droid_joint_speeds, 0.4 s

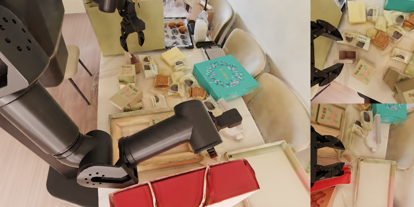R joints -23 -17 8 -94 -39 86 -20, 504 -236 125, 38 5 -92, 13 -99 0, 46. L joints 28 64 -1 -133 -20 60 -65, 259 388 161, 4 -3 -100, -92 -40 -3, 79. Camera 243 -513 838, 9 59 -80, 99 -15 0

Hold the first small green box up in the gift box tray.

[-0.12, -0.09, 0.08, 0.20, -0.41, 0.00, -0.28, 0.57, 0.02, 0.09, -0.07, -0.02, -0.04, 0.01, -0.03, 0.25]
